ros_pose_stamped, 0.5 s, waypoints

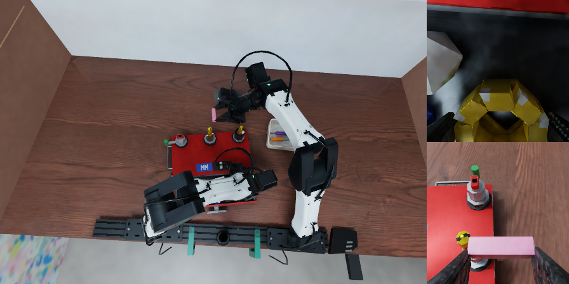R 396 52 198, -7 80 -60, 99 11 2, 45. L 162 -35 35, 15 4 -99, 25 -97 0, 54. Camera -15 52 931, 38 1 -92, 7 -100 1
right_pose: {position: {x: 0.3956, y: 0.0524, z: 0.1983}, orientation: {x: -0.594, y: -0.669, z: -0.304, w: 0.327}}
right_gripper: {position: 0.0450}
left_pose: {position: {x: 0.1618, y: -0.0346, z: 0.0350}, orientation: {x: -0.989, y: -0.124, z: -0.079, w: 0.012}}
left_gripper: {position: 0.0539}

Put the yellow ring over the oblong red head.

right_pose: {position: {x: 0.3956, y: 0.0524, z: 0.1984}, orientation: {x: -0.594, y: -0.669, z: -0.305, w: 0.327}}
right_gripper: {position: 0.0000}
left_pose: {position: {x: 0.1664, y: -0.0402, z: 0.0780}, orientation: {x: -0.986, y: -0.142, z: -0.087, w: -0.018}}
left_gripper: {position: 0.0137}
